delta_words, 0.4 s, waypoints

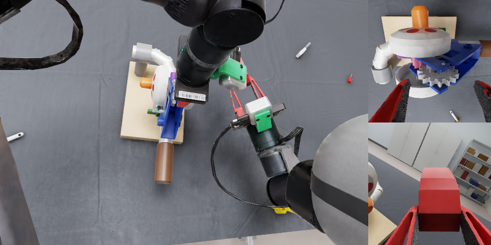R 243 486 266, -35 -1 94, 84 -44 31, 36. L 102 445 232, -1 100 7, -4 7 -100, 61. Camera 700, 22 92 33, 97 -24 0

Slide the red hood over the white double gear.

R left 1 near 1 tipaway 0 close 36 L right 11 up 2 away 2 ccw 11 tipright 4 close 7
